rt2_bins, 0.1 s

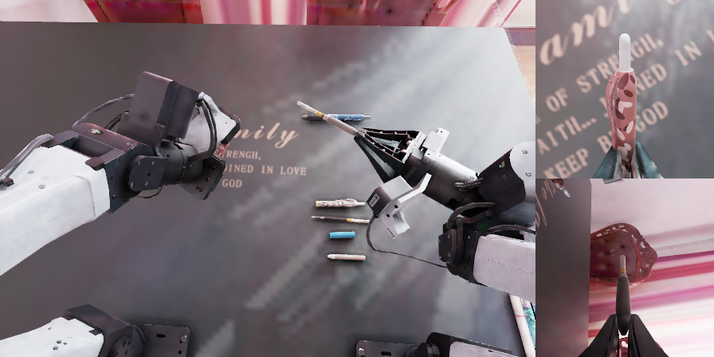R 304 -124 175, 54 84 -1, 13 -7 99, 9. L 294 121 83, 43 -19 -88, -53 -85 -8, 9. Camera 59 -11 557, 41 6 -91, 7 -100 -3

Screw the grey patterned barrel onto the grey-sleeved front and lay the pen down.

0 128 128 128 128 128 128 255 131 126 131 117 125 138 255
